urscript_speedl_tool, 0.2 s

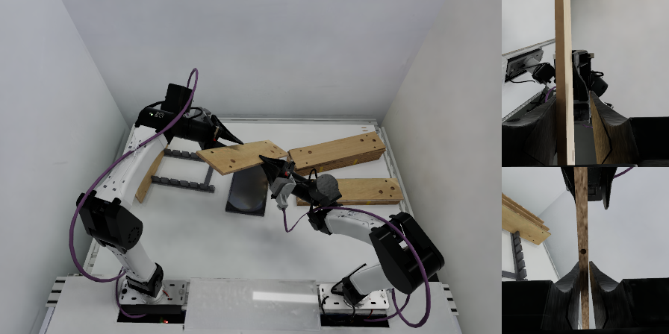R 25 662 486, -88 -28 40, 44 -79 43, 8. L -47 618 504, 82 54 18, 44 -80 42, 30. Camera 972, -1 82 57, 100 1 0

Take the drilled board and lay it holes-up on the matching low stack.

speedl(in_tool([-0.008, 0.004, -0.014, 0.02, -0.05, -0.04]), a=5) # right
rq_move(255) # right
speedl(in_tool([0.084, -0.009, -0.109, 0.05, -0.02, 0.04]), a=5) # left
rq_move(166) # left
